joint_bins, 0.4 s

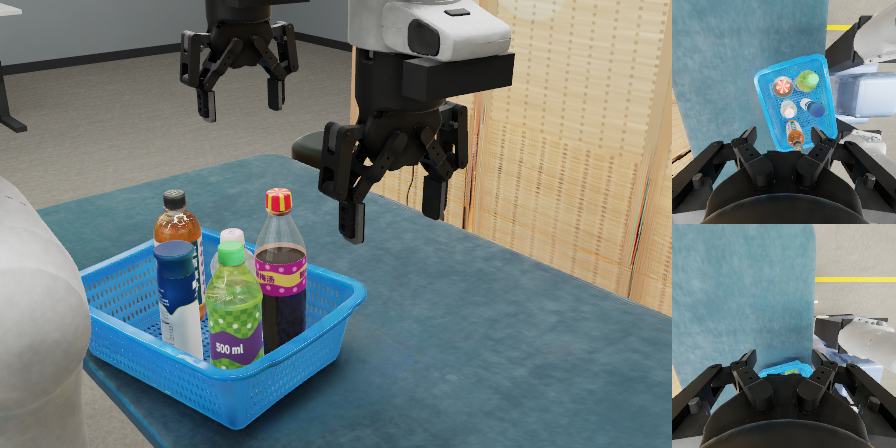R joints -4 -40 -5 -152 -3 113 40, 330 -308 305, -1 1 -100, -100 2 1, 85. L joints -12 -21 -19 -133 -7 113 19, 372 13 331, -1 0 -100, -100 1 1, 85. Camera -86 -758 569, 56 72 -40, 79 -61 0

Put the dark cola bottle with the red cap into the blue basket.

done
